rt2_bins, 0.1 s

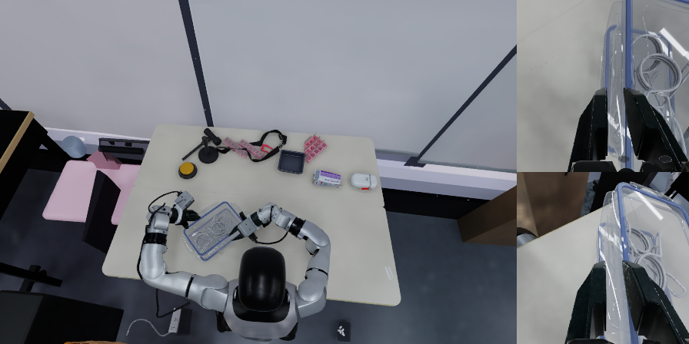R 210 115 152, -44 74 -50, 70 64 32, 15. L 281 258 151, 30 -59 -75, -68 -69 26, 15. Camera -98 10 1175, 49 3 -87, 6 -100 1

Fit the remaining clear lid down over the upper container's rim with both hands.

0 128 128 128 128 128 128 255 128 128 128 128 128 128 255
